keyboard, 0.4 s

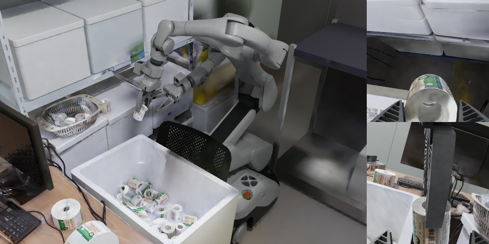R -148 996 1599, -69 9 -72, -71 -29 64, 77. L -190 976 1546, -30 95 0, 55 17 82, 53. Camera 1381, 0 56 83, 100 0 0

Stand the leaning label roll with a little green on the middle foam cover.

R> a37 f12 s37 k1 q1 x1 L> x6
